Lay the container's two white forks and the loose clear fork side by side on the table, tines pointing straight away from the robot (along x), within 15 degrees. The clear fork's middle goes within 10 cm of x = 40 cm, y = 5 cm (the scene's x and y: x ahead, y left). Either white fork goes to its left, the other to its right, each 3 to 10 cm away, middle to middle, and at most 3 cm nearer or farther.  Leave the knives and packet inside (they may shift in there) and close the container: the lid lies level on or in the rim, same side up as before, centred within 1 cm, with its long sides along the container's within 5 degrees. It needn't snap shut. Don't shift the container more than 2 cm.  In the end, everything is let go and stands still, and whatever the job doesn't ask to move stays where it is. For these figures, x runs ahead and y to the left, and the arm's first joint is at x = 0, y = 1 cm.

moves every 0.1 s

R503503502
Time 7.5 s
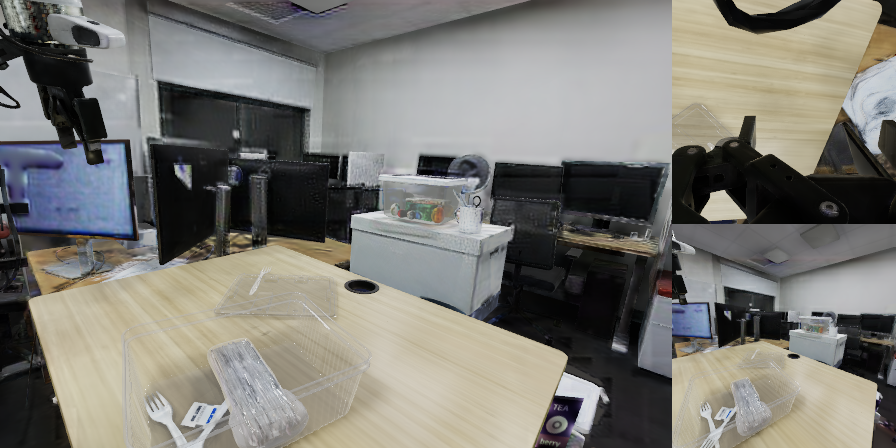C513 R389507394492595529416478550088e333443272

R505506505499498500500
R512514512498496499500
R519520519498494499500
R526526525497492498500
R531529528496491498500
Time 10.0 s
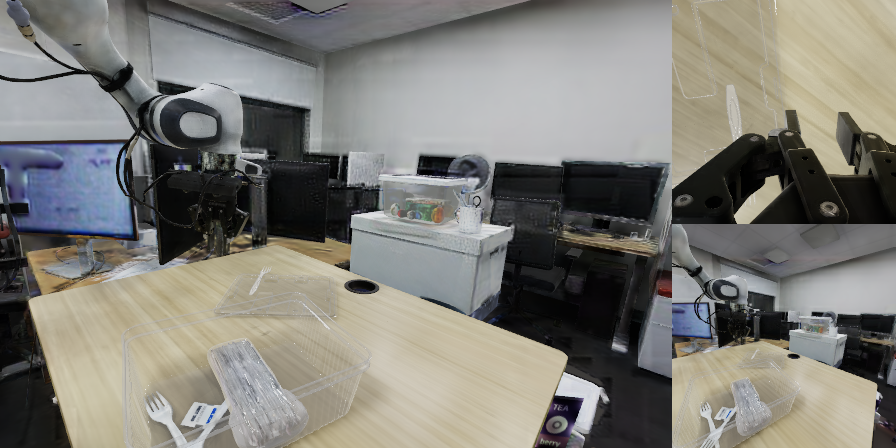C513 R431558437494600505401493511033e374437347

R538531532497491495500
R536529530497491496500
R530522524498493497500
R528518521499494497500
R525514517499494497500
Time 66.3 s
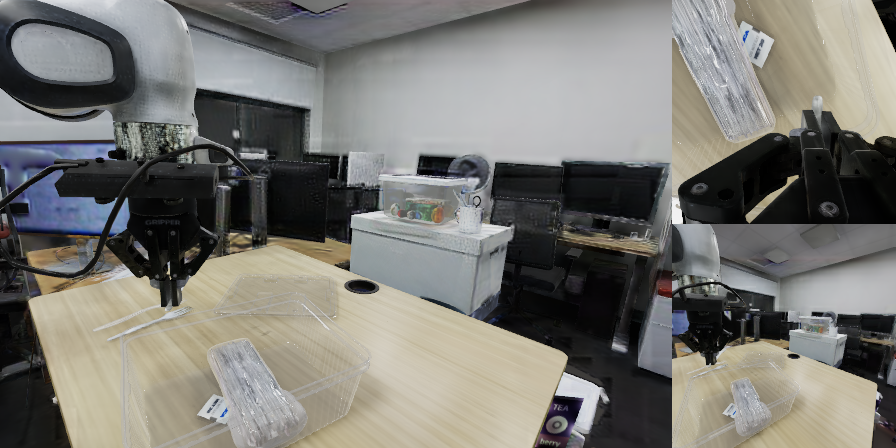C513 R444549353501600501402501480009e354430295

R461499522499514501491
R460500523499514501491
R460500524500514501491
R459500525500514502491
R460502526500514502491
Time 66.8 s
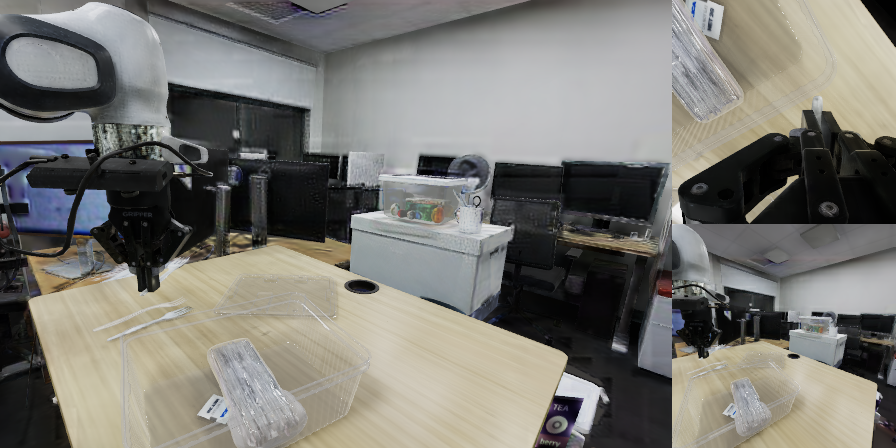C513 R431549364502600500400502498009e349431293

R460504526500514502491
R461507526499514502491
R463510526500514501491
R465514527500514501491
R466518527500515500491
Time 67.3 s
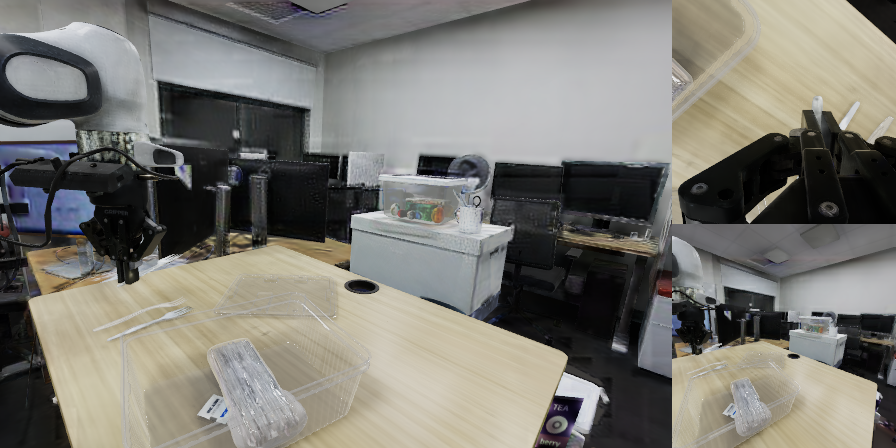C513 R415552375501600500401501517009e347431294

R467522527500515500491
R468525528500514501491
R469527528500514501491
R470528529500514501491
R470528529499514501491
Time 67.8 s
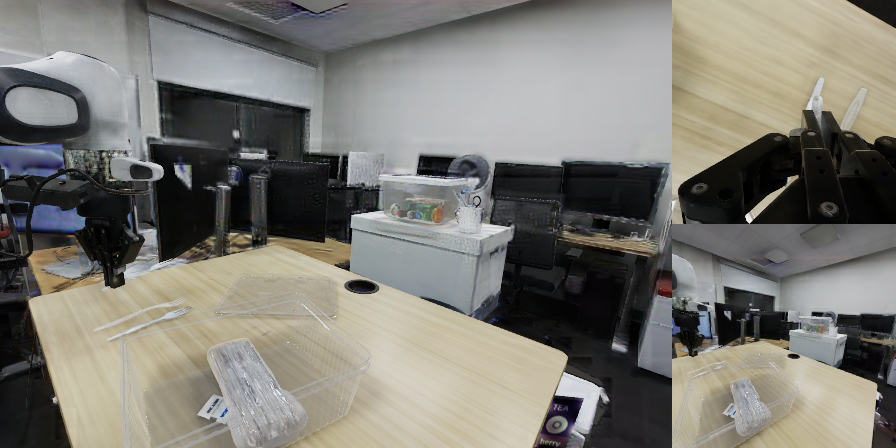C513 R403559385501600501406501534009e349429300

R469528529499514501491
R469529530499514501491
R469529530499514501491
R469529530499514502491
R469528531499514502491
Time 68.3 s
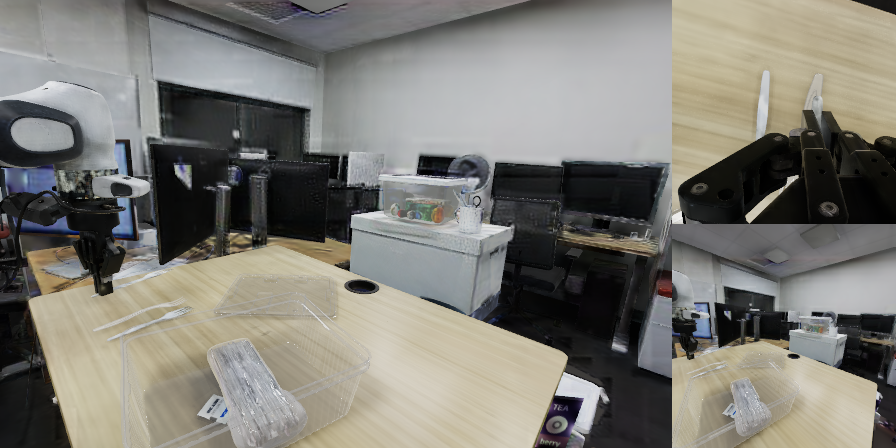C513 R391567394502600501414501550009e352428310

R472528531499513502491
R476528528499511502491
R482524522499508502491
R488524517499506502491
R491523513499505502491
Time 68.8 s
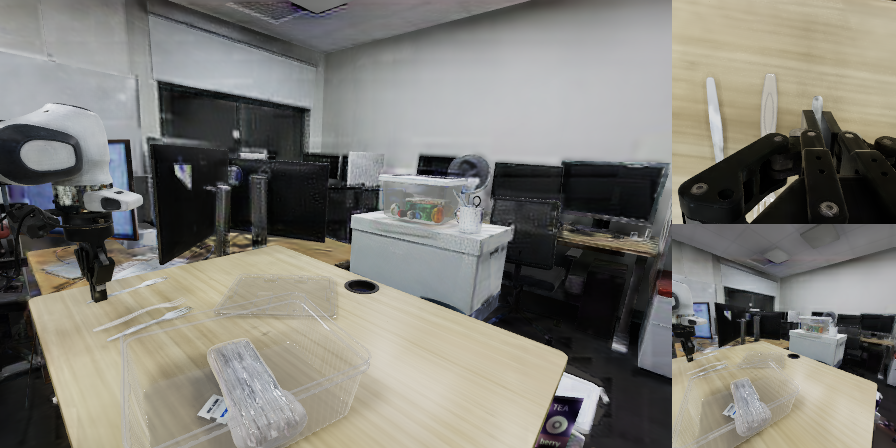C513 R383574401501600501420500560009e355428321

R493522511499504502491
R494519509499503501491
R495518508
R497516507
R498516505
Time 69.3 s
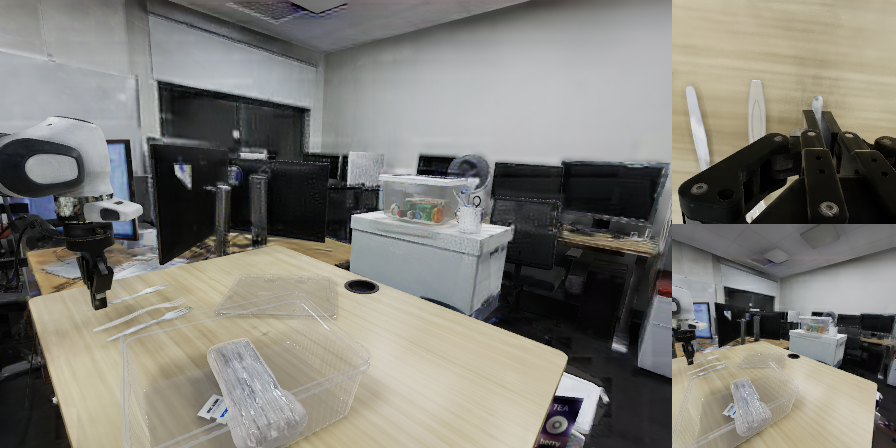C513 R382579403501600501422500563009e357429327

R499513505
R500512504
R500511504
R500511504
R500510504
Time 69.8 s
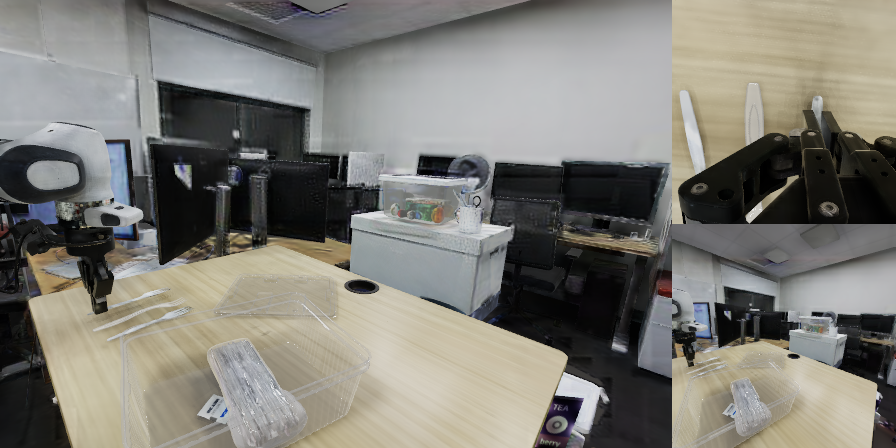C513 R382581403500600501422500563009e358429329

R500509504
R500509504
R500508503
R500507503
R500506503499499501514
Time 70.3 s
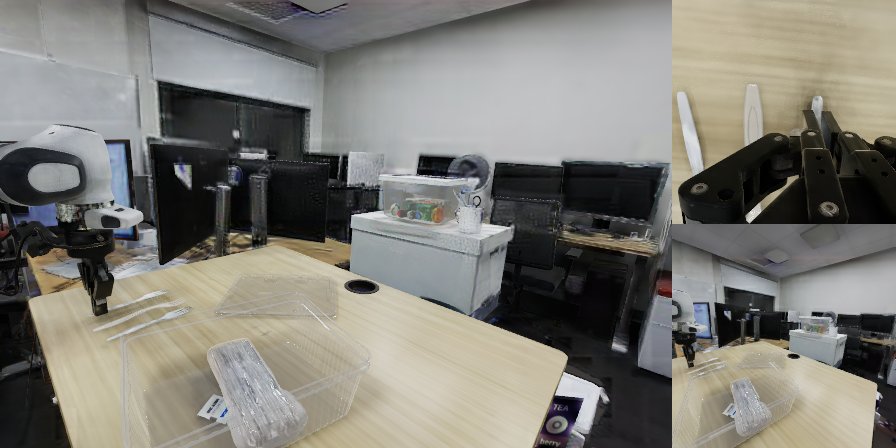C513 R381582403500600501422500563009e359430330

R500506503499499500514
R500506503499499500514
R500506503499499500506
R501505502
R501503502
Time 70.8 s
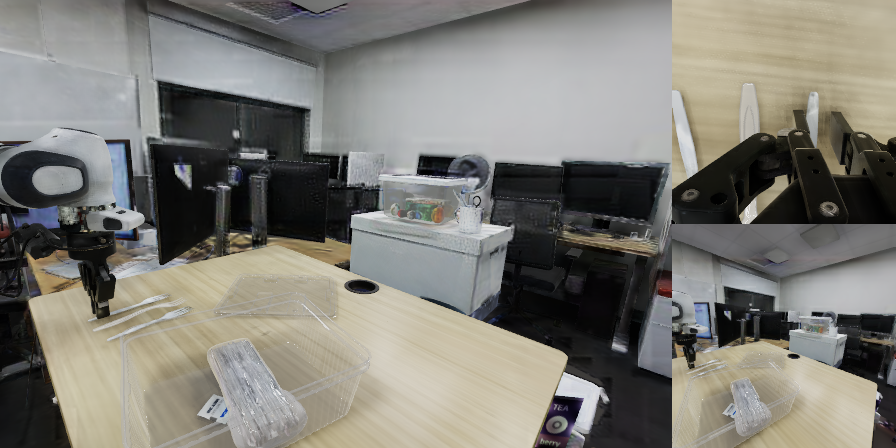C513 R381583404500600500422500562023e360430332

hold
hold
R501498499
R501498499
R500498499
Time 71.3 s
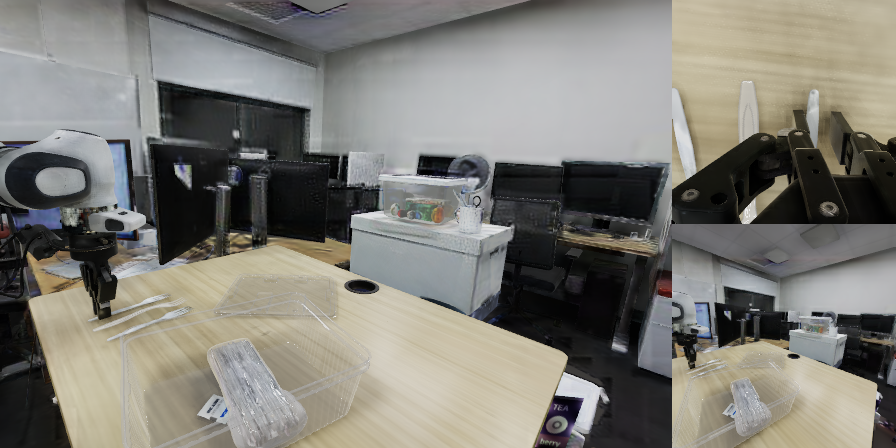C513 R382584404500600500422500562023e360430333

R500498499
R500498499
R500498499
R500498499
R500498499
R500498499
R500499499
R500499498
R500500498
R499500498
R499500497
R499500497
R500500498
hold
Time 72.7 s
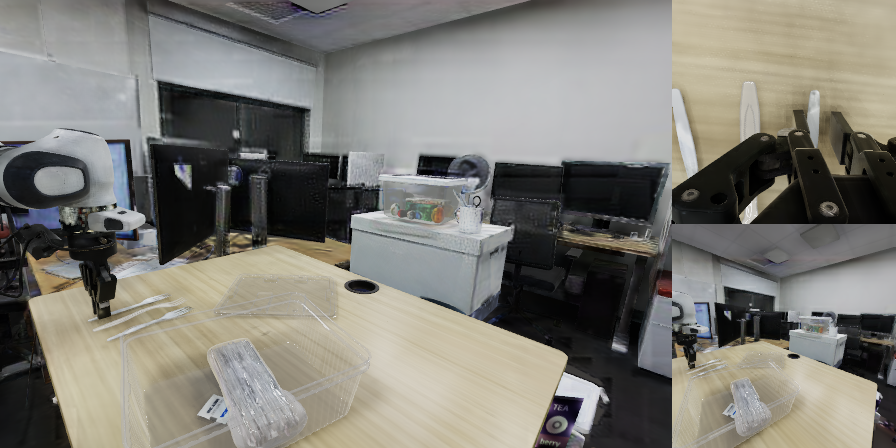C513 R382583404500600500422500562023e360430332

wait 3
R500496500
R500492500
R500482500
R500473499
R507471501499498501500
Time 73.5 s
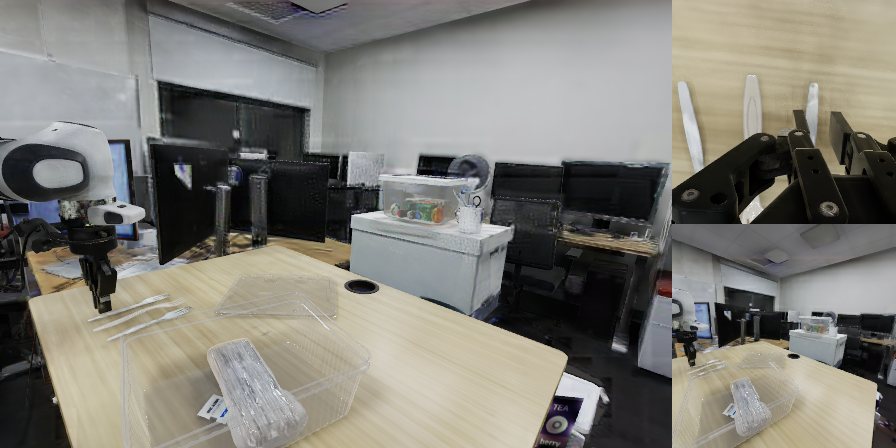C513 R382579404501600501422501562023e358429329

R513472504499496501500
R525481509499492502500
R536491514499490502500
R544499517498488502500
R547505519498487502500
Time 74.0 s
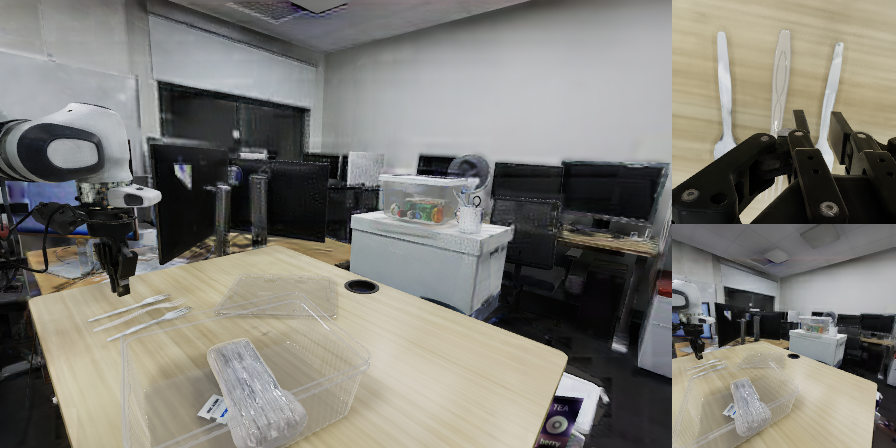C513 R392572407502600502417501556023e358429325

R548509521497486503537
R548512522497485503537
R549513523497485502535
R550513523497485502526
R550513523497485502517
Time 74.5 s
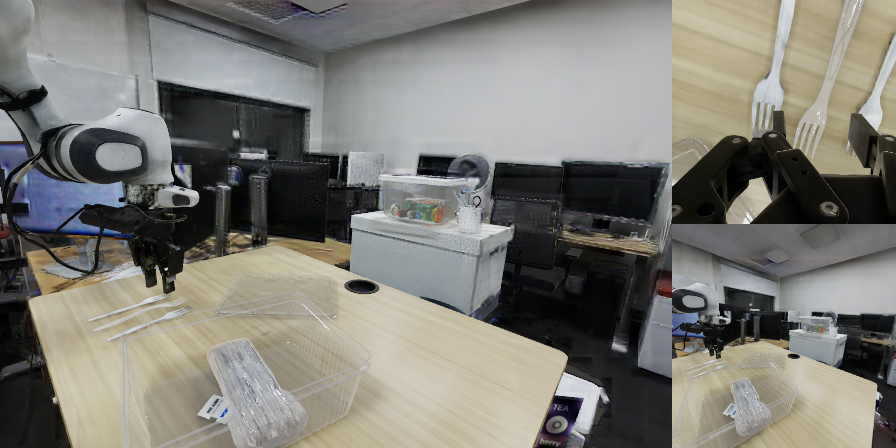C513 R409573413502600503409501542055e365431334

R550513523497485502509
R550513523497485502500
R550514523497485502500
R550514523497485502500
R550514523497486502500
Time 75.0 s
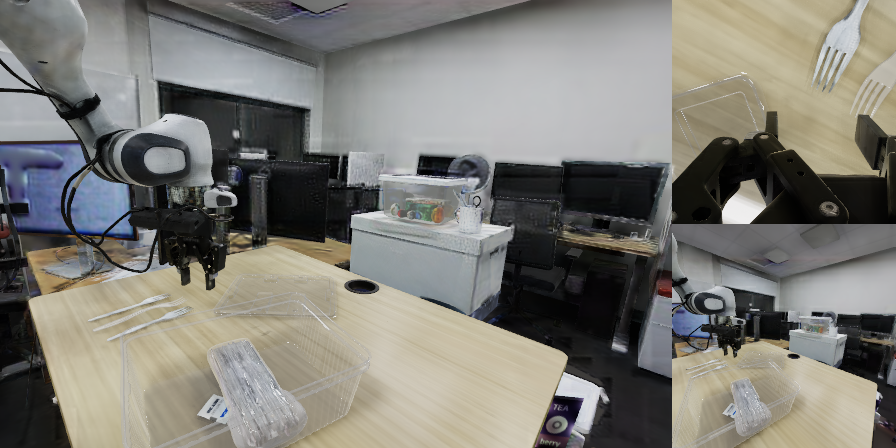C513 R426574420502600502404501527060e374435342

R551514523497486502500
R551515523497485502500
R551515523497485502500
R548516522497486502500
R537515518497489502500
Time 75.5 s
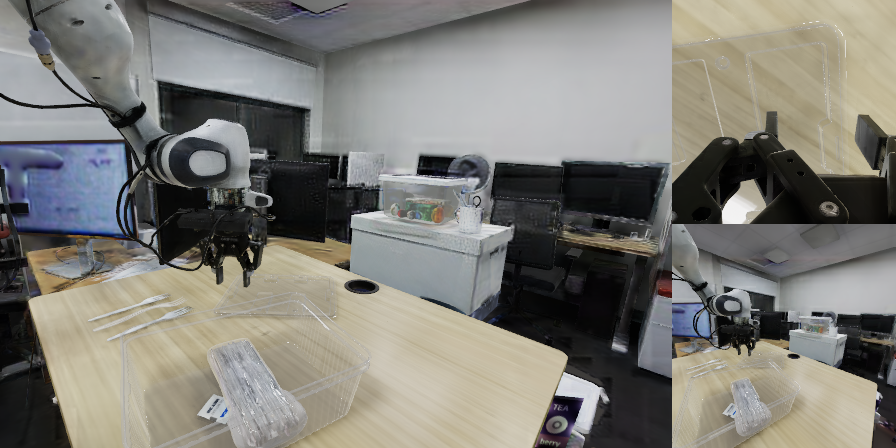C513 R443575426501600502401501512060e382441349

R532515516497490502500
R527514514498490502500
R525513513498491502500
R522513511498492502500
R519513509498493502500
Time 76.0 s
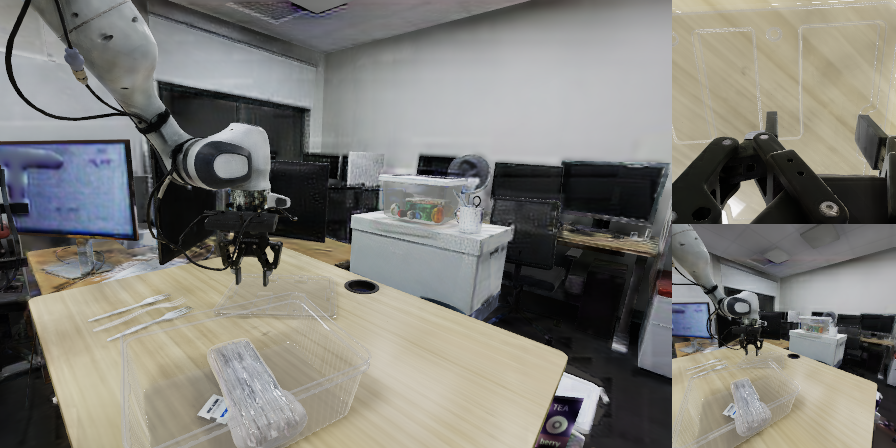C513 R452576430501600502400501505060e387445353

R515513508498494502500
R513512508498494502500
R512512507498494502500
R512512507498494501500
R512512507498494501500
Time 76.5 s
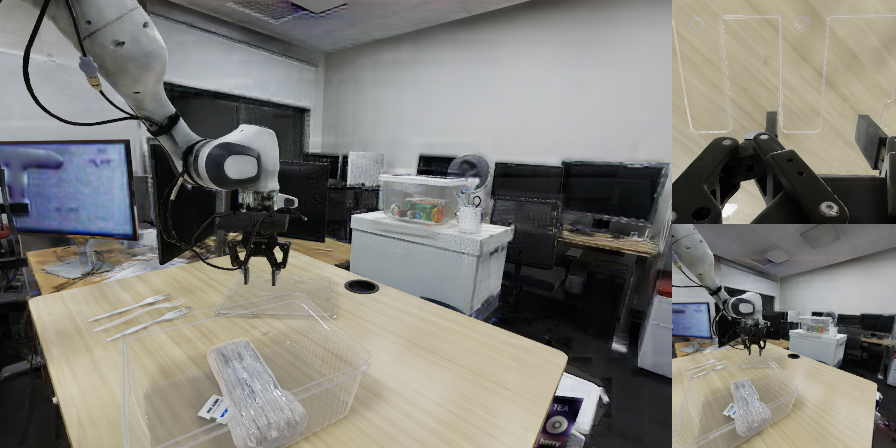C513 R456576432502600502400502501060e389447354

R509512506498495502500
R506512504498496502500
R504512503498497502500
R502512503498497502500
R501511503498497502500
